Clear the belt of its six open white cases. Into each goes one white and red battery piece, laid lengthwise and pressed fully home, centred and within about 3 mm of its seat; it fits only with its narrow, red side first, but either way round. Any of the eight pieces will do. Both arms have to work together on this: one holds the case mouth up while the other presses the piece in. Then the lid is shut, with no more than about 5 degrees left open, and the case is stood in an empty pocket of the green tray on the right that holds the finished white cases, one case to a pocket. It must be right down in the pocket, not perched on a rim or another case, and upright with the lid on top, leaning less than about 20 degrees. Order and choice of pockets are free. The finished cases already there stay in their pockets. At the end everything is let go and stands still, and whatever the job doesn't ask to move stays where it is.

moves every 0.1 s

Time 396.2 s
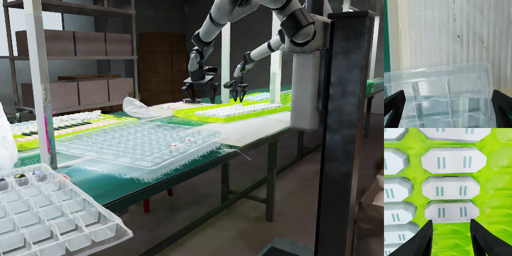C512 R564563731500600500432500574032e613474664 L509544581521594527579500439089e535455497

R500500500500500500489
hold
hold
hold
R500504501
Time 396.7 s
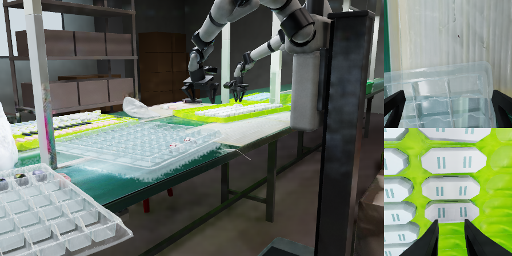C512 R563563732500600500432500574026e612474664 L509544581521594527579500439089e535455497

R499508501
R502511502
R503514499
R505512500
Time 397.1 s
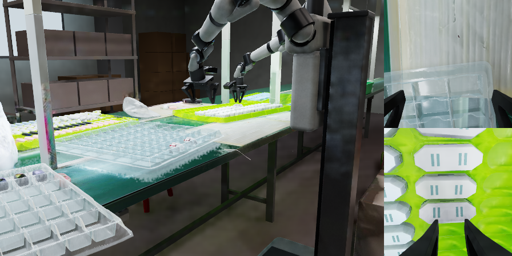C512 R564564733499600500433499574026e611476664 L509544581521594527579500439089e535455497

R505510502
R505510502
R505511501
R504511500
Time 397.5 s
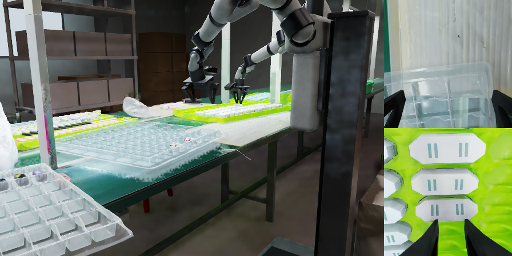C512 R565566734499600501433499574026e610477664 L509544581521594527579500439089e535455497

R503512500
R502513498
R502514496
R501512495
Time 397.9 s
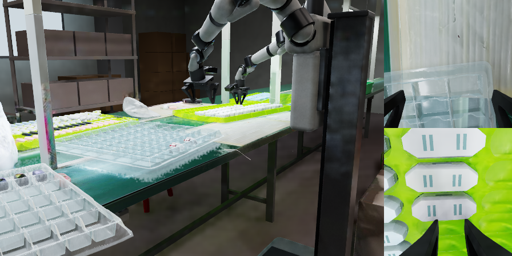C512 R566567736499600501433498574026e609479664 L509544581521594527579500439089e535455497

R501512494
R500500495
R501489495
R506481501497500502540
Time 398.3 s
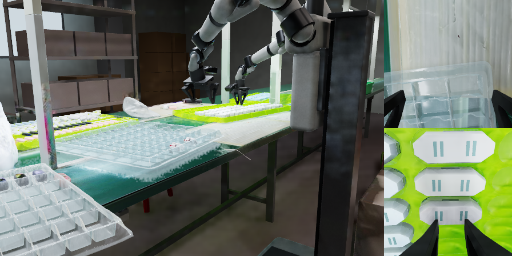C512 R566566733499600499432501573032e610478665 L509544581521594527579500439089e535455497

R509477509496500505540
R519477518494501508540
R527484518492502508530
R531492515490502508518
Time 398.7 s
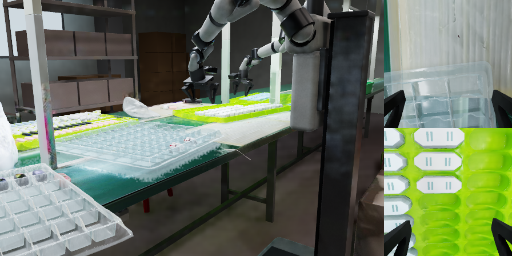C512 R569554740485598490433497574084e614478667 L509544581521594527579500439089e535455497

R533498513490500507507
R521503507494499504500
R515508502496500500500e504521500
R504513494497499498500
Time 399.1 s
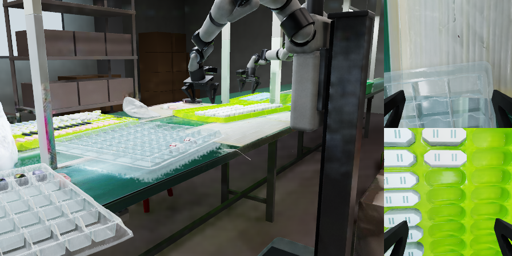C512 R577552744480597484433498574087e620488669 L509544581521594527579500439089e535455497

R494510492e499501500
R498505497e503498501
R501504499e504497501
R501505498e505496501
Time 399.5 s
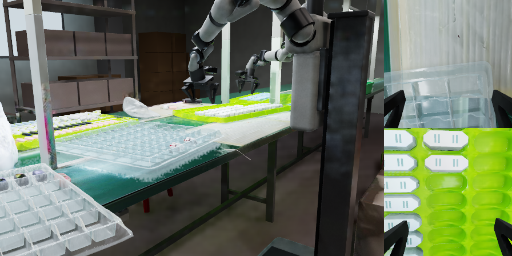C512 R576553743480597484432499574087e618489669 L509544581521594527579500439089e535455497

R499506497e505496501
R500504498e507495502
R501501500e507494502
Re508493502
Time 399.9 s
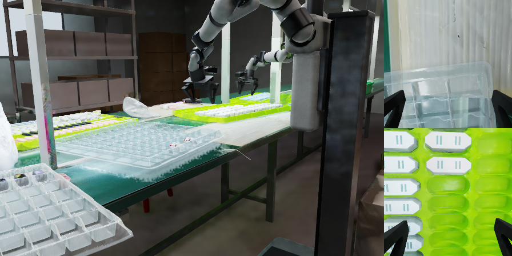C512 R576554743481597483432500574087e618490668 L509544581521594527579500439089e535455497

Re508493502
Re508493502
Re508493502
Re509493502
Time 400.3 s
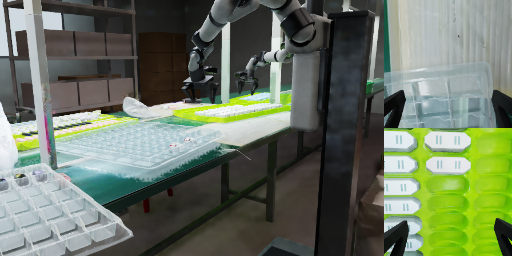C512 R576554743481597483432500573087e618490668 L509544581521594527579500439089e535455497

Re509493502
R492505493501501499460
R483510486502501499460
R476503484503501500460
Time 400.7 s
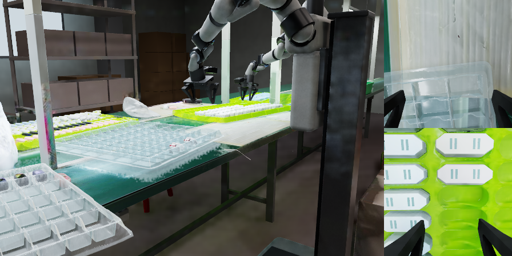C512 R576562738486597481433505574054e612482668 L509544581521594527579500439089e535455497

R470495490505500501481
R474502488503500500500
R480510488
R491514493
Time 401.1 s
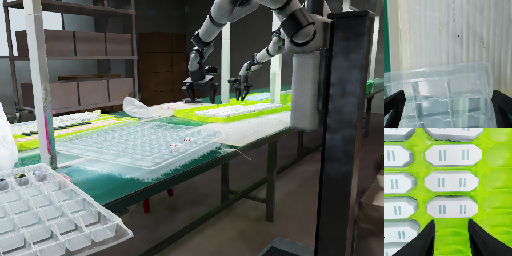C512 R566562733484598485433500574033e604475665 L509544581521594527579500439089e535455497

R496513498
R500513501
R500512502
R500509503
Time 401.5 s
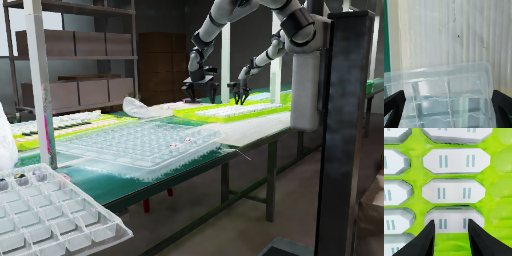C512 R565567732484598485433501574033e604479665 L509544581521594527579500439089e535455497

R501507503
R501508502
R502510502
R503509502
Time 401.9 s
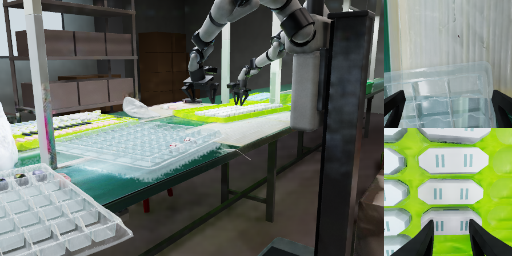C512 R564568732484598485432500574035e605481665 L509544581521594527579500439089e535455497

R503509501
R503508500
R503509500
R503497502
R503487502
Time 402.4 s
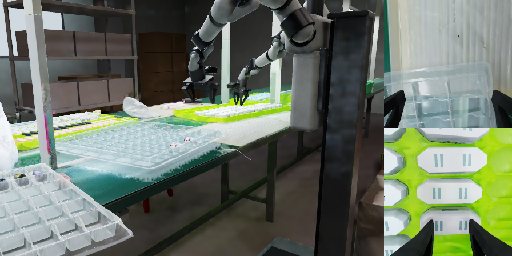C512 R564568733484598485433500574035e605481665 L509544581521594527579500439089e535455497

R508479506501501500540
R510475511501500501540
R514473518500500502540
R523475523499501502521
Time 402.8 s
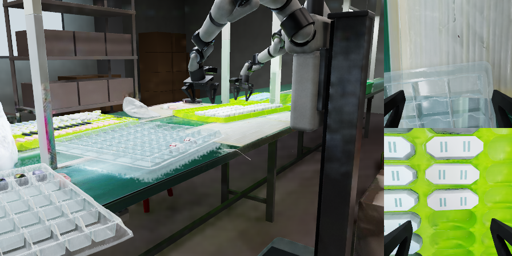C512 R568561734484597484433501574079e606477666 L509544581521594527579500439089e535455497

R526479523499501503509
R529486519
R519493512
R508497506e513509502
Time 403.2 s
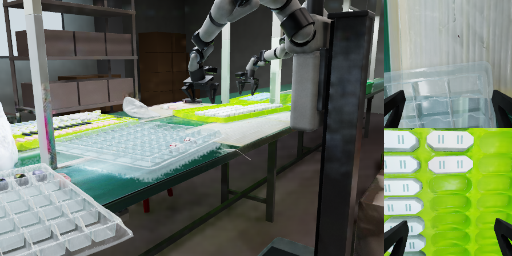C512 R576554742481597483433500574087e616483669 L509544581521594527579500439089e535455497

R502499502e507503501
R502499501
R503498503
R502498503
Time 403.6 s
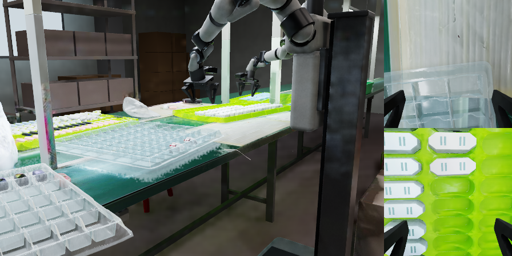C512 R576555742481597482433500574087e617484669 L509544581521594527579500439089e535455497

R501497502
hold
hold
R498497502
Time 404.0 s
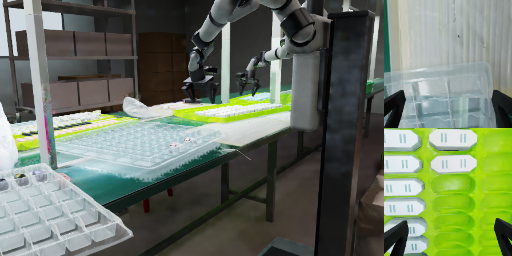C512 R577555742482597482433501574087e617484669 L509544581521594527579500439089e535455497

R498498501
hold
hold
hold
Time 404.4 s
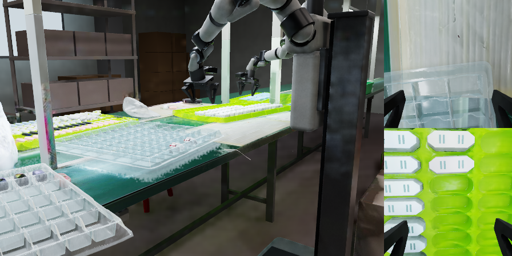C512 R576555742481597483433500574087e617484669 L509544581521594527579500439089e535455497

hold
hold
hold
hold
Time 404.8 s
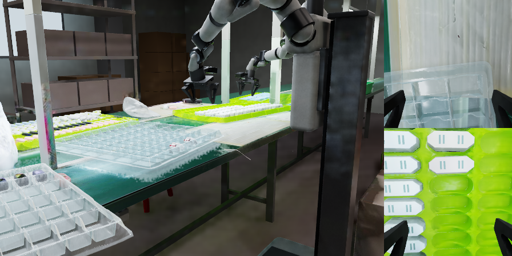C512 R576555742481597483433500574087e617484669 L509544581521594527579500439089e535455497

hold
hold
hold
hold
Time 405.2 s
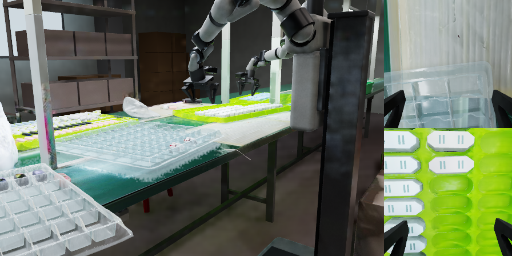C512 R576555742481597483433500574087e617484669 L509544581521594527579500439089e535455497

hold
hold
hold
hold
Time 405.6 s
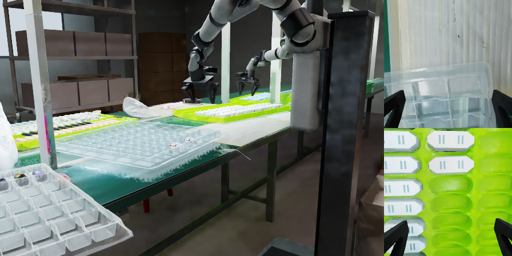C512 R576555742481597483433500574087e617484669 L509544581521594527579500439089e535455497

done
